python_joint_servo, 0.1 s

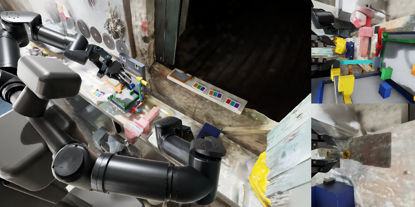R joints 82 -121 -44 -128 11 78 69, 348 -408 26, -2 -50 -87, 100 -4 0, 25. L joints 61 117 50 -123 -98 -12 21, 415 76 212, 19 -82 -54, 97 24 -1, 20. Camera 12 -461 824, 48 41 -77, 65 -76 0
right.servo_j([1.428, -2.111, -0.761, -2.229, 0.184, 1.354, 1.200])
right.gripper.move(0.025)
left.servo_j([1.056, 2.039, 0.869, -2.143, -1.714, -0.206, 0.363])
left.gripper.move(0.020)

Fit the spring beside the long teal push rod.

right.servo_j([1.456, -2.101, -0.782, -2.219, 0.224, 1.348, 1.224])
right.gripper.move(0.026)
left.gripper.move(0.021)
